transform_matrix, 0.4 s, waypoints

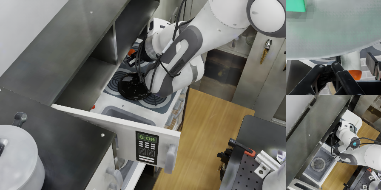R 622 -214 98, 61 -18 -77, 32 95 3, 47. Camera 225 531 1034, 25 -53 -81, -90 -43 0
matrix: -0.722 0.318 0.615 0.622 0.263 0.947 -0.182 -0.214 -0.640 0.031 -0.768 0.098; gripper: 0.047

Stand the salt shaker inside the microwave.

matrix: -0.718 0.310 0.624 0.622 0.233 0.951 -0.205 -0.218 -0.656 -0.002 -0.754 0.101; gripper: 0.007
